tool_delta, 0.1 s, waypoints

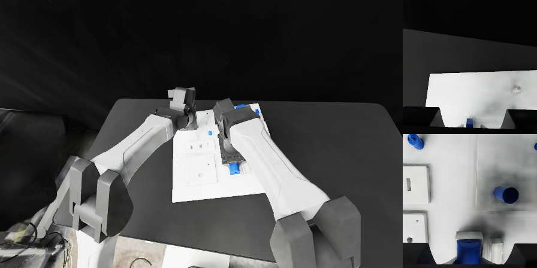R 44 559 230, -1 98 18, 100 -1 7, 29. L -115 567 414, -1 74 67, 100 0 2, 23. Camera 598, -10 83 55, 99 12 0

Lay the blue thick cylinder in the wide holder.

R495500507499498500471 L500500500500500500499
